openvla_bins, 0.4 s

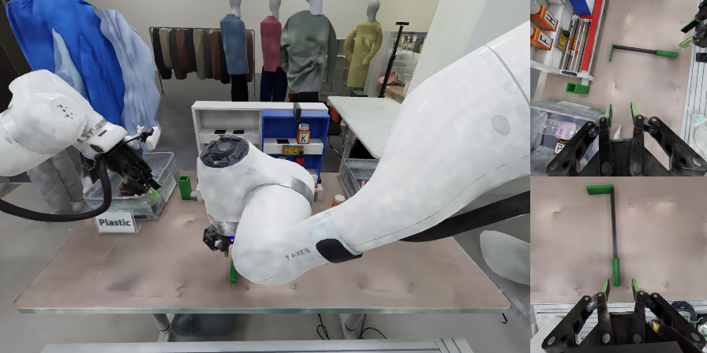R -69 187 572, -3 66 75, 100 1 4, 50. L -312 40 652, 43 67 61, 29 54 -79, 42. Camera 561, 2 -83 -55

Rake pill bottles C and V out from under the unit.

124 137 128 121 127 127 145 128 128 128 128 128 128 123
